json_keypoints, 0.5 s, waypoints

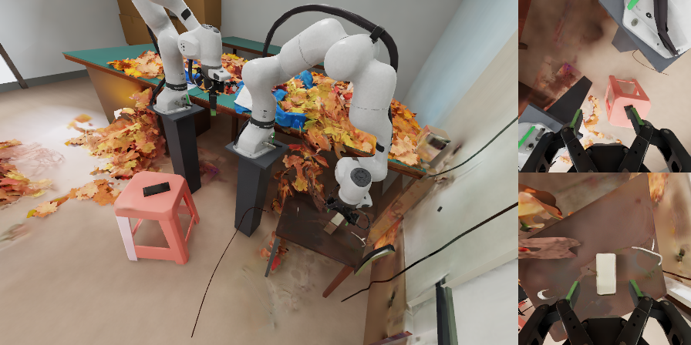R -34 -810 104, 29 -5 -96, -20 -98 0, 86. L -80 -62 396, 2 1 -100, -71 -71 -2, 85. Camera -762 -730 832, 67 35 -65, 55 -83 12
{"right": {"points": [-69.0, -803.3, 218.4, -23.7, -758.1, 103.9, -44.6, -861.6, 103.5]}, "left": {"points": [-82.3, -63.9, 516.0, -117.4, -99.4, 394.8, -43.0, -25.1, 397.2]}}

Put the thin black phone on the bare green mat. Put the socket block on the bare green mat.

{"right": {"points": [-68.9, -802.9, 218.2, -23.6, -757.7, 103.8, -44.7, -861.2, 103.3]}, "left": {"points": [-274.5, -31.9, 433.7, -318.5, -60.5, 313.7, -230.3, -3.3, 313.8]}}
